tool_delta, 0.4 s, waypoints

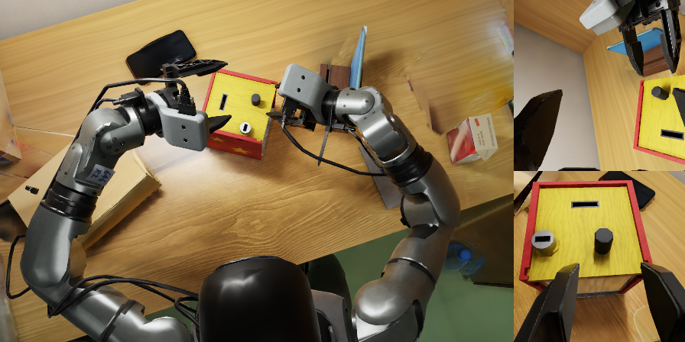R 33 785 271, -76 58 28, 33 -3 94, 42. L -51 685 249, 83 36 43, 2 75 -66, 81. Camera 942, 0 98 19, 100 0 0

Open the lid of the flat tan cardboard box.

R511502500503500499501 L500500500500500500501
